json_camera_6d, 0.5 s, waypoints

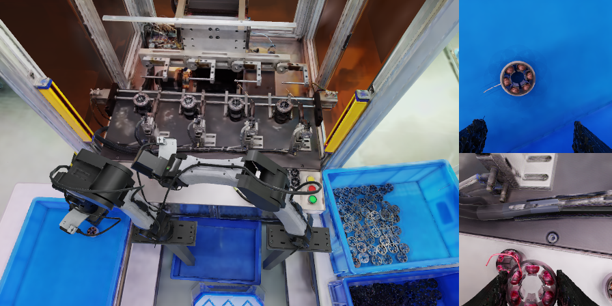R -224 32 953, -28 -18 94, 96 1 29, 36. L -493 233 989, -31 63 71, -87 -49 5, 63. Camera 1076, 1 -47 -88
{"right": {"position": [-0.224, 0.032, 0.953], "rotation": [0.067, -0.983, -0.172, 0.957, 0.015, 0.290], "gripper": 0.036}, "left": {"position": [-0.493, 0.233, 0.989], "rotation": [-0.382, 0.603, -0.700, -0.870, -0.490, 0.053], "gripper": 0.063}}

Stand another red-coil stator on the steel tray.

{"right": {"position": [-0.207, 0.047, 1.001], "rotation": [-0.072, -0.980, -0.183, 0.992, -0.090, 0.090], "gripper": 0.024}, "left": {"position": [-0.493, 0.242, 0.987], "rotation": [-0.365, 0.574, -0.733, -0.878, -0.473, 0.068], "gripper": 0.062}}
